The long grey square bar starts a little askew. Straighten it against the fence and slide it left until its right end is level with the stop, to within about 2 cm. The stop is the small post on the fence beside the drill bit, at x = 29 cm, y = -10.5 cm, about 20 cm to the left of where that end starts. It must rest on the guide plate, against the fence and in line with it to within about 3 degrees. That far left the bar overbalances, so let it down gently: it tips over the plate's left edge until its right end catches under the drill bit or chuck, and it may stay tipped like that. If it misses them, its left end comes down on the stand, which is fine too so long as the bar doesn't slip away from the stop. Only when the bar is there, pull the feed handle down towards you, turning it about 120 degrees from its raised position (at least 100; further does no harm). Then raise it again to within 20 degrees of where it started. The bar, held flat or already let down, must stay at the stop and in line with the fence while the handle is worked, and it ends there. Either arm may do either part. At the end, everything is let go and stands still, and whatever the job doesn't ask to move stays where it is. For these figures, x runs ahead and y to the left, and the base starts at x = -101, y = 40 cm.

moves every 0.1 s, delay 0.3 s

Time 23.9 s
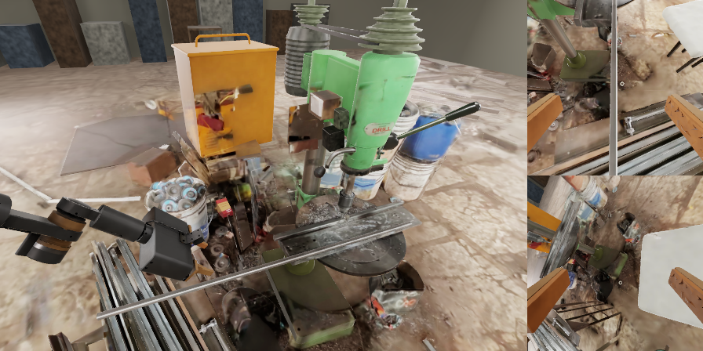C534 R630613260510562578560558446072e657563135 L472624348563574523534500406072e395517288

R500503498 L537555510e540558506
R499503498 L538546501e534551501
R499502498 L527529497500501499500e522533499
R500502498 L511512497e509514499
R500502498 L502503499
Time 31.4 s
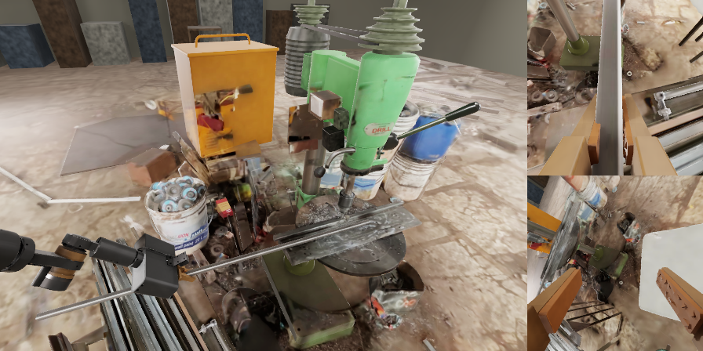C534 R629613260510562577560559445054e661560138 L457652354562575523535500406009e390540291

R499503499 L488499500500499500492
R499503499 L487499501
R500502498e504494502 L489499500
R500502498e504493502 L490499500
R499503498 L491500500
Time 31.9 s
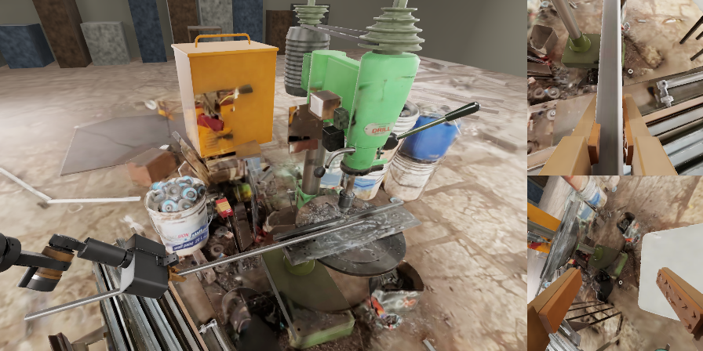C534 R629613260510563577560558445054e662560138 L451652354562575524536500407009e386539291

R499503498 L492500500
R500503498 L493499500
R500502498 L493499501
R500502499 L494499501
R500503499 L494499500
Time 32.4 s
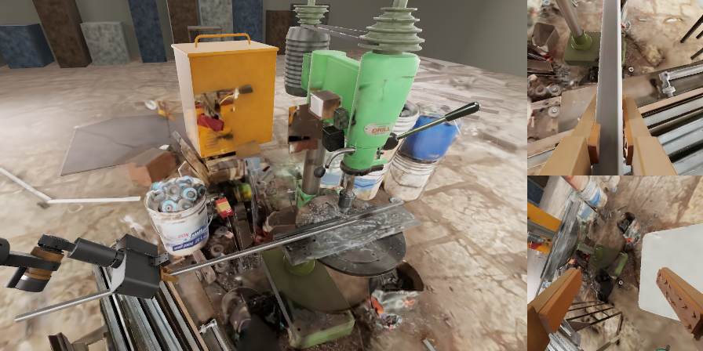C534 R629613260510563577560559445054e663559139 L446652354562575524536500407009e384539290

R500503498 L494500500
R499502498e504495503 L495500500
R499502498e505495504 L496499500
R499503498 L496499500
R500503498 L497500501
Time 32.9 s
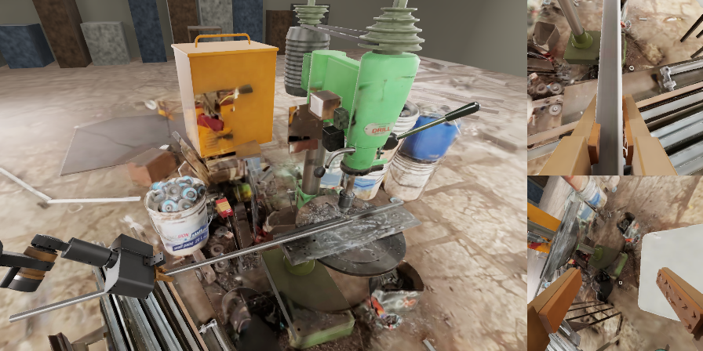C534 R630613260510562578560559445054e663559139 L443652354562575524536500407009e382539290

R500502499 L497500501
R500503499 L498499500
R499503498 L498499500
R500502498 L498500500
R500502498 L497500500
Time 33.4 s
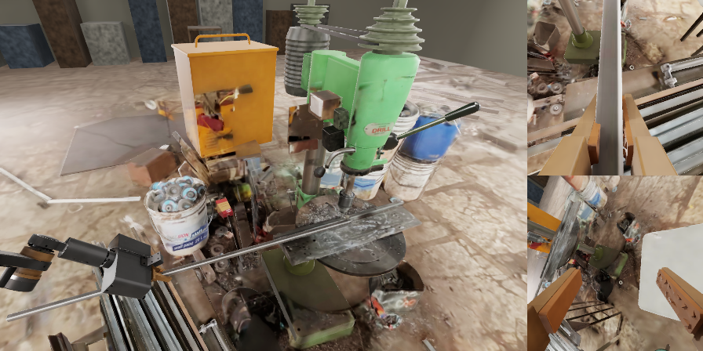C534 R629613260510563577560558445054e664558140 L441652354562575524536500407009e381539289

R499502499 L497499500
R499503499e505496504 L497499501500499500492
R500503498e504494503 L497499500
R500502498 L497500500
R500503498 L497500501
